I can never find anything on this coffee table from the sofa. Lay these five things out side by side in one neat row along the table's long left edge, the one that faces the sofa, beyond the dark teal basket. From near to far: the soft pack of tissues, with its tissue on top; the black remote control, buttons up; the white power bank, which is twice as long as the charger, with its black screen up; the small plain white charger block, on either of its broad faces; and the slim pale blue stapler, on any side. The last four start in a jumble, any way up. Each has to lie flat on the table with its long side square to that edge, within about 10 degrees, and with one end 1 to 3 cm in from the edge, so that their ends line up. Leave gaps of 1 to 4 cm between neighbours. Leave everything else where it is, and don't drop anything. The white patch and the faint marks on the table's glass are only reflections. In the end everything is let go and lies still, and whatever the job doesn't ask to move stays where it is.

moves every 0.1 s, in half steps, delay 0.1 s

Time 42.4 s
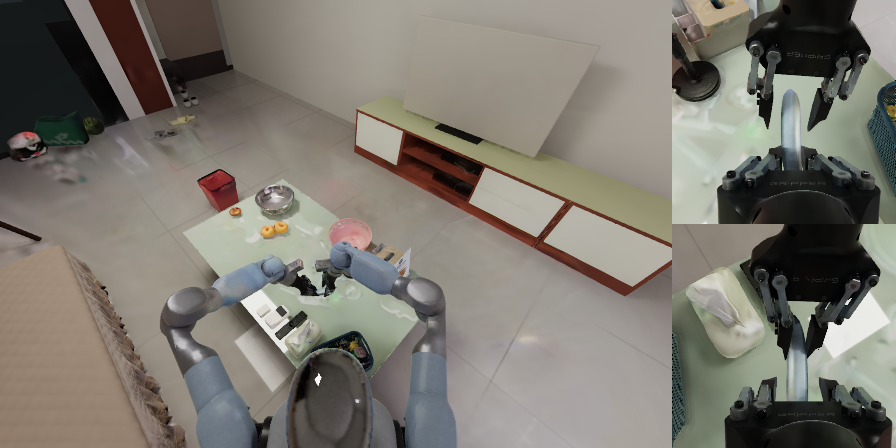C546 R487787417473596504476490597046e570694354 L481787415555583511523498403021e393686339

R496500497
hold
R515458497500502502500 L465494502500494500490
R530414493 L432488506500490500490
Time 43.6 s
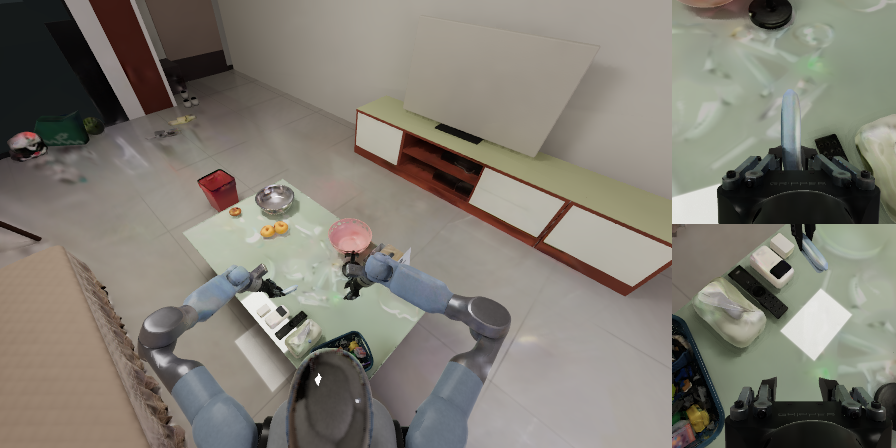C546 R511772405462590520510482598046e609689333 L437801423548584527550499414021e379695327

R568506451506526511500 L371560526500472502490e489550482
R568506451506526513500e571500407 L373558526500474502490
R539504466503514507500 L384562526500476502490
R509500483 L392570523500478502490
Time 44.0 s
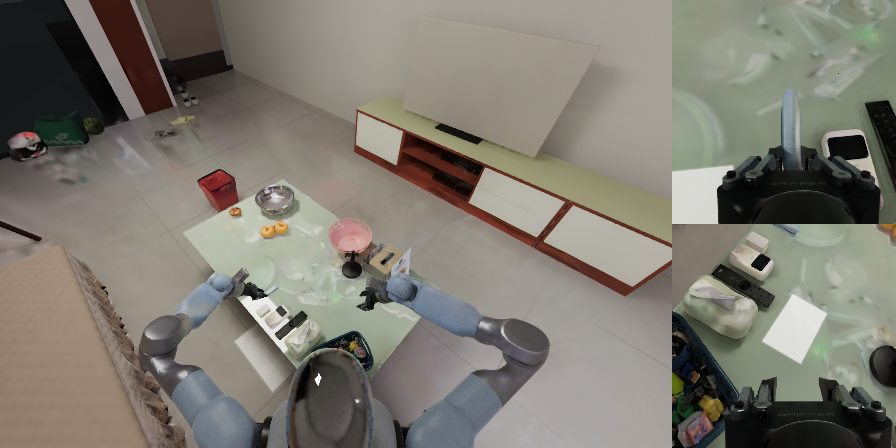C546 R525773397459586531529480594046e622687318 L413812428541584535565500424021e378704324

R494496497 L439588513500486502490
R500496502e493464503 L471602505498494502490e535576518
R500496502e491456505 L498586498e532568516
R504496503 L494560499
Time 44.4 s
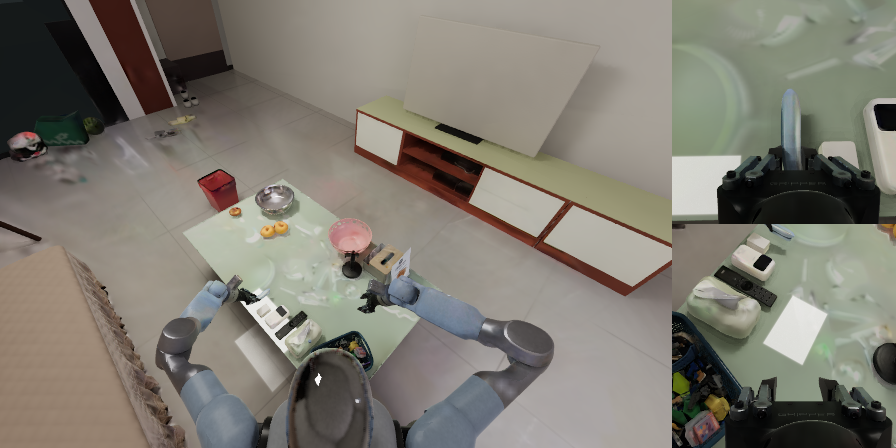C546 R525774395458586531530481594046e623685316 L403827431538585537570500428021e382714328

L491526503
Re496480501 L498508502
Re496480501 L500500502500498500516
L500500500500498500516
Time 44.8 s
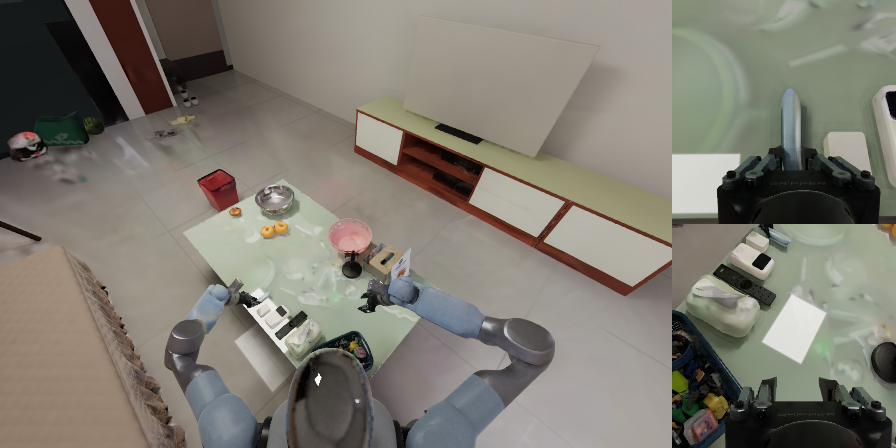C546 R525773396459586531530480593046e623683316 L402834431538585537570500429021e385720329

L500500500500500500514
L500500502500500500505
hold
hold
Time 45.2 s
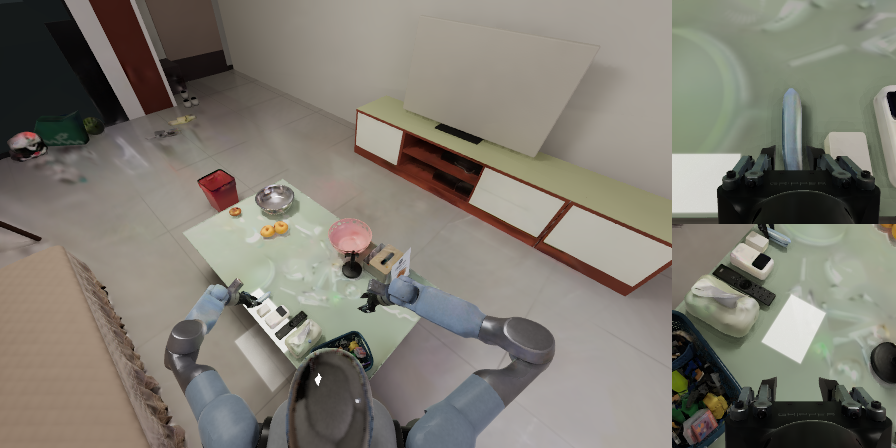C546 R525773396459586531530480593046e622681317 L402834431538585537570500429035e385719329

hold
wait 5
L498466500
L498434500
L494406499
